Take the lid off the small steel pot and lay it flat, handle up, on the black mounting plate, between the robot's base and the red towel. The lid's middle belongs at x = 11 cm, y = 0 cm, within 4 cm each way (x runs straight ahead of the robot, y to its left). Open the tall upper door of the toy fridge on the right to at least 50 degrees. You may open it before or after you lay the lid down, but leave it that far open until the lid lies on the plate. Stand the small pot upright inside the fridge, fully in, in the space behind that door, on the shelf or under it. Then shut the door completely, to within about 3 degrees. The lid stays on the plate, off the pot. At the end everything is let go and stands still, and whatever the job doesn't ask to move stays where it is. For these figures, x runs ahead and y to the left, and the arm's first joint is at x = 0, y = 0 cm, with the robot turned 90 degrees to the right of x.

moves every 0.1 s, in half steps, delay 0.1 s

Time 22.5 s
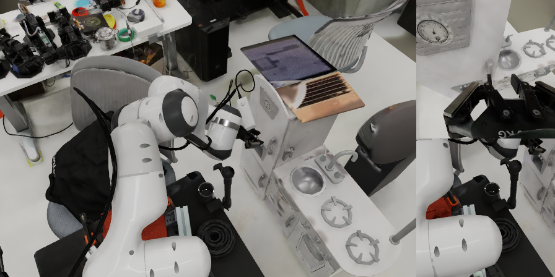C556 R554795445573567513518499402043e469665373

R512514501
R512516499
R512514497
R508512498
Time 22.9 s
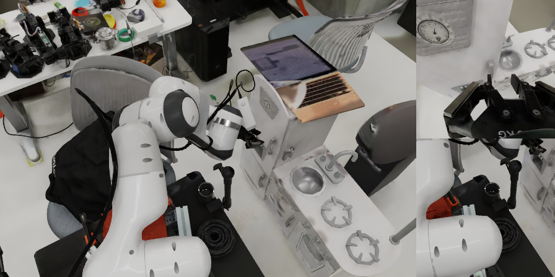C556 R554796445573567514519500402043e469666373

R504506500
hold
R496498502
R496498502
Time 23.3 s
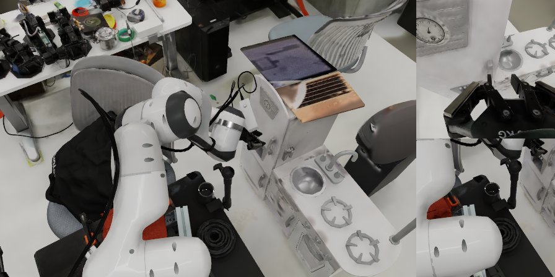C556 R556797445573567514519500402043e470667373

R496498500
R496500498
R496500498
R496500496
R498498496
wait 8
R504506500498494502500
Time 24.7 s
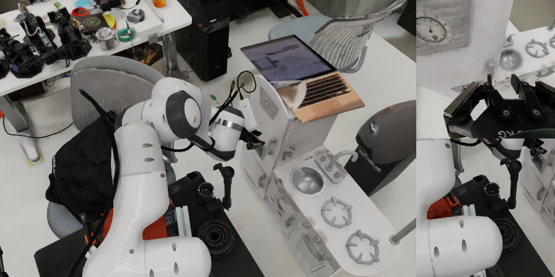C556 R555797445573567514519500402043e470668373

R508516504498488504500
R515532509497480510500
R523548513497474514500
R531558514495470516500
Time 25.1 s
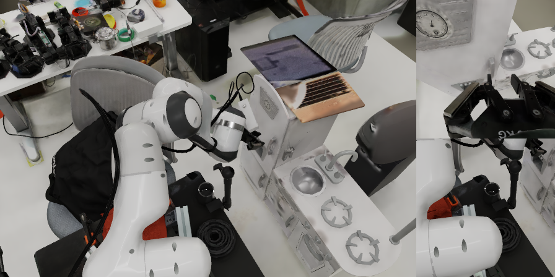C556 R555799445570569517525499403043e472668373

R535562520495468516500
R538558528497470514500
R538554534497472510500
R540546540498478506500
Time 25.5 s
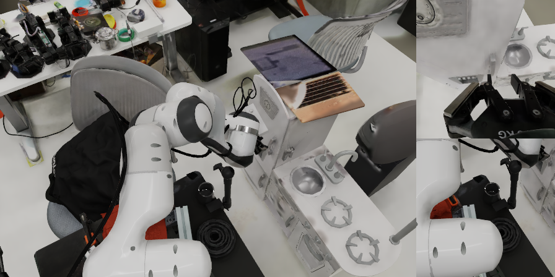C556 R559805445562575523536499407043e478673374

R541538544498482504500
R537532544500486504500
R535528542500490504500
R530524536502494502500
